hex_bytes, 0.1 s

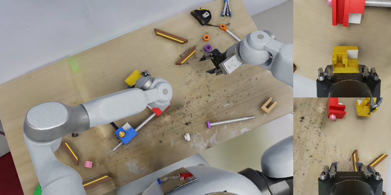R 224 1100 372, -36 92 13, -57 -33 75, 49. L -46 1163 332, -24 88 40, -71 12 -69, 66. Camera 1239, 0 98 22, 100 0 0

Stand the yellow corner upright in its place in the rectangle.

80080080080080080082482A8008097C37F8841C08
